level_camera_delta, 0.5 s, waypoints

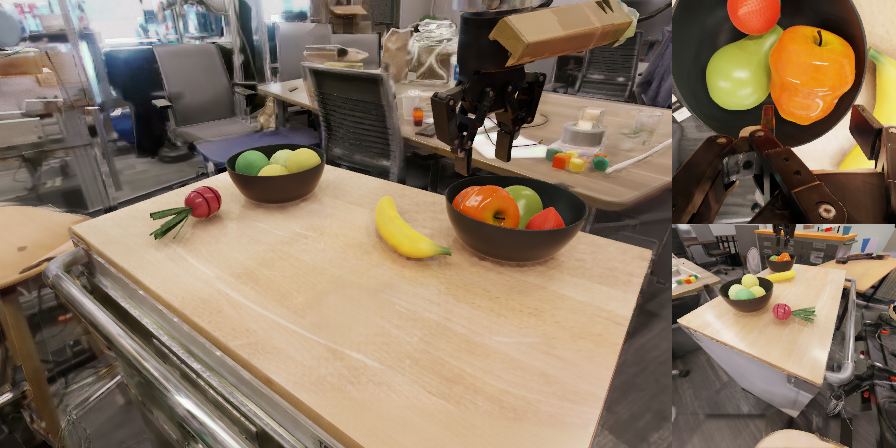R 177 174 484, 8 99 9, -91 11 -39, 57. Camera 292, -2 47 88, 100 3 0

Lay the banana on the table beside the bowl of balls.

R425515510492515507507
